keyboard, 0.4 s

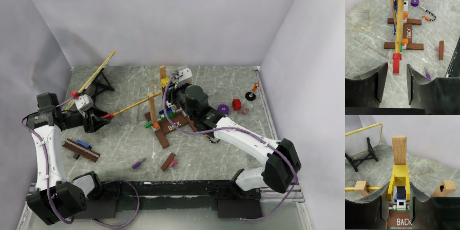R -2 657 529, -48 9 87, 87 0 49, 30. L -247 695 405, 83 29 47, 50 -2 -87, 35. Camera 963, 1 86 51, 100 -1 0

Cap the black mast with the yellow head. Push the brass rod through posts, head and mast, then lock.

R> f6 x30 L> f9
